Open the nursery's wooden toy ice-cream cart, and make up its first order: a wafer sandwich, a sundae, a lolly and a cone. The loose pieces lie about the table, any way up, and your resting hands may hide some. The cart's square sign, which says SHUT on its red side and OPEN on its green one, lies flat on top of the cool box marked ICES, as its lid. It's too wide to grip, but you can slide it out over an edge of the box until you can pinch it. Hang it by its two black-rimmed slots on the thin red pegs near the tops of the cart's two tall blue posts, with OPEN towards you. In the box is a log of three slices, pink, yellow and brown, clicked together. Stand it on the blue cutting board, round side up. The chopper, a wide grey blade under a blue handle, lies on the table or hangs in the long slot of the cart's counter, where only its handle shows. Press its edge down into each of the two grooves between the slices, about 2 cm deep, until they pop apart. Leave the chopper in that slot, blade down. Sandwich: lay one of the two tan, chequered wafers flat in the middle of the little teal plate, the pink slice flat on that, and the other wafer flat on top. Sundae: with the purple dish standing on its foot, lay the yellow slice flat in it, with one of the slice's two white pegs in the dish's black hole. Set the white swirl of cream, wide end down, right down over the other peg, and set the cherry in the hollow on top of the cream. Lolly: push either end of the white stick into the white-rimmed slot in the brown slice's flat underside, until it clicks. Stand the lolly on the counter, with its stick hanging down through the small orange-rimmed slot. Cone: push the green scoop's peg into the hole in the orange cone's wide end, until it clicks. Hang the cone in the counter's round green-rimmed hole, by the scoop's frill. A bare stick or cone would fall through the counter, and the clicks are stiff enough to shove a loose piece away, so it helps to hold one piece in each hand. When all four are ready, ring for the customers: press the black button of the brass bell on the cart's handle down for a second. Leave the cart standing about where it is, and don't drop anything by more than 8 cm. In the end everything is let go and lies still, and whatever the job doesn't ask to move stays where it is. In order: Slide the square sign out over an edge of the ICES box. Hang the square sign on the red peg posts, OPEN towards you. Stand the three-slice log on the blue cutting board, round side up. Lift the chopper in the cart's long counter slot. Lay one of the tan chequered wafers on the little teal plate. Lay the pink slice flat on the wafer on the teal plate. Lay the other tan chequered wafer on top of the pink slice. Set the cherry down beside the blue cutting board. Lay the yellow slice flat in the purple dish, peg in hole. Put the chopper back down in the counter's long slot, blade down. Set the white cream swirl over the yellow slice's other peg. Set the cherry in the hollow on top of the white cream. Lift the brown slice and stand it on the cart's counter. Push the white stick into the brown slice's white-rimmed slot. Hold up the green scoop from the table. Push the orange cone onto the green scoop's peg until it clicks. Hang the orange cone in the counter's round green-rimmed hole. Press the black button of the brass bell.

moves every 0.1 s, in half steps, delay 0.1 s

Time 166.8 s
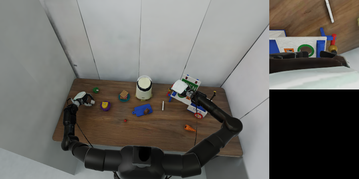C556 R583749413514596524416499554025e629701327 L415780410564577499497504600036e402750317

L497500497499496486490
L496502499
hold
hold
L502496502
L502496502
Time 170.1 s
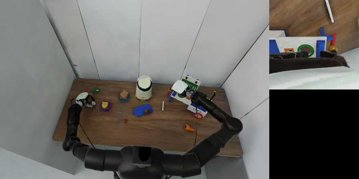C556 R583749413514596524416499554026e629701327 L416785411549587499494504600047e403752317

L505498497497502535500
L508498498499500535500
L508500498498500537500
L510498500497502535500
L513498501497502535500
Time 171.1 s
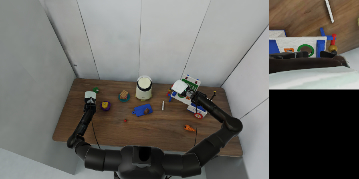C556 R583749413514596524416499554026e629701327 L417786411484599496491502600047e409755321

L510504498497502533500e541528510
L509508496496502528500e544534503
L511512494496500519500
L505512493496498509460
L501510494497498503460
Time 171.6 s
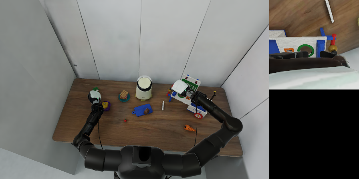C556 R583749413514596524416499554026e629701327 L419786412461592497492500600040e416759323

L497506495498498500471
L497508495498498500470
L497506495498498498470
L497506497
L497506497
L497504497
L497504497
L497504497
L500504498
L500504498
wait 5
L496472501
L492442502
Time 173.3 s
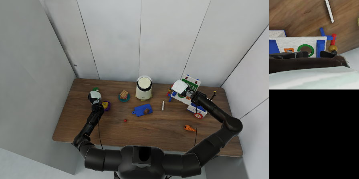C556 R583749413514596524416499554026e629701327 L419786411460592495491501600035e416759323

L501424504505502487490
L508412510513502475490e495490507
L513416512515500466490e503498505
L516428507514498462490
L520436506514498460490
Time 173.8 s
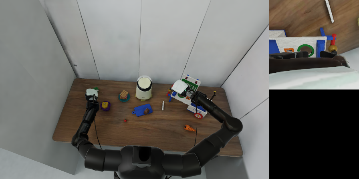C556 R583749413514596524416499554026e629701327 L420775409480598494490504599035e414757324

L517438504514496460490
L513438505514494462490
L511442504514494462490
L513448503512496463490
L513456501512496463490
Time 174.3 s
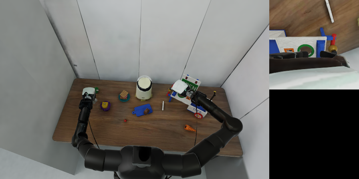C556 R583749413514596524416499554026e629701327 L425765407515599498489504599035e414757324

L513462501512494461490
L513464501512494461490
L514472499512494461490
L512476499510494461490
L512482499510492461490
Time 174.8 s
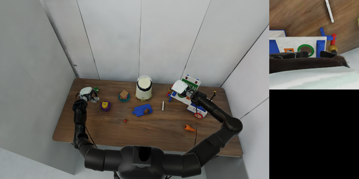C556 R583749413514596524416499554026e629701327 L429759406549587503488503599035e415759323

L510484500510492461490
L512490499510494459490e514520479
L510494500510492459490e513522477
L505502497509492463490
L509506496509494463490
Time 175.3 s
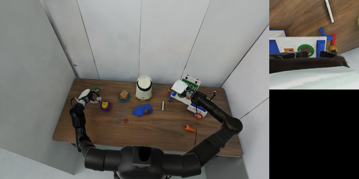C556 R583749413514596524416499554026e629701327 L433757405576564508486503599035e420764319

L512510498508494461490
L512512498508492461490
L512516498508492461490
L512516498507494464490
L504510501505494476490e517514484
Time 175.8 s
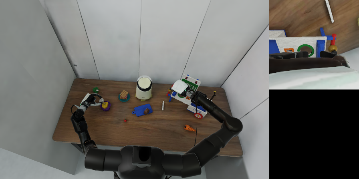C556 R583749413514596524416499554026e629701327 L436761403593534513485504599035e428770314

L502508502504494481490e511510485
L502506500504496483490
L504508501506496482490
L503506503505494485490
L503504503505494485490
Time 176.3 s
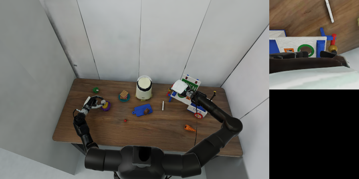C556 R583749413514596524416499554026e629701327 L438765402598515515484506599035e433773311

L502502502505496485490
L502502502505496487490
L499500504503496495490
L495496505
L493492506505496503490
